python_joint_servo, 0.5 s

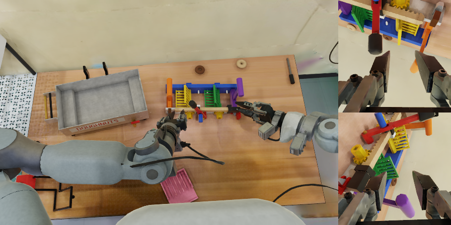R joints -27 7 -43 100 -34 27 16, 450 -241 136, 54 73 -41, 26 32 91, 36. L joints -1 -53 67 -128 74 19 74, 432 -25 159, 70 -29 -65, 4 93 -37, 32. Camera 101 26 965, 38 -2 -92, -6 -100 0
right.servo_j([-0.475, 0.119, -0.756, 1.748, -0.597, 0.464, 0.288])
right.gripper.move(0.036)
left.servo_j([-0.025, -0.929, 1.165, -2.236, 1.300, 0.332, 1.286])
left.gripper.move(0.032)

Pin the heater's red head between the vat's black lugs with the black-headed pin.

right.servo_j([-0.534, -0.002, -0.792, 1.858, 0.002, 0.229, 0.240])
right.gripper.move(0.037)
left.servo_j([-0.033, -0.900, 1.157, -2.253, 1.286, 0.321, 1.271])
left.gripper.move(0.034)
